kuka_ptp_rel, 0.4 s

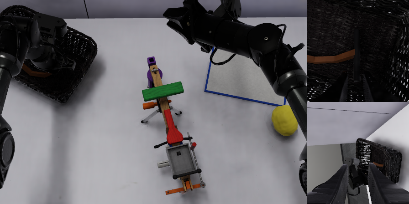R joints 19 116 -99 70 39 3, 509 -21 281, 55 75 -37, -15 -34 -93, 22. L joints -5 126 -108 4 65 11, 495 279 86, 19 5 -98, -22 -97 -9, 17. Camera 28 14 931, 40 0 -92, 1 -100 0

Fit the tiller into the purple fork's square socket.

R: GRIP(20.5)
L: PTP_REL {A1 0.24, A2 0.94, A3 0.81, A4 0.02, A5 -1.66, A6 0.09}
L: GRIP(16.5)
